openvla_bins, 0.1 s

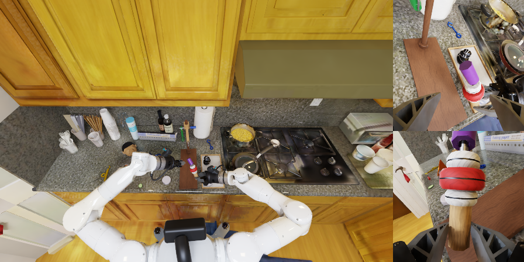R 1 294 1101, -87 9 48, 41 -37 83, 23. L -98 195 1019, 59 15 80, 80 1 -59, 57. Camera 1111, -1 -68 -74

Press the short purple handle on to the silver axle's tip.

145 127 129 113 141 132 0 110 131 130 130 123 127 195
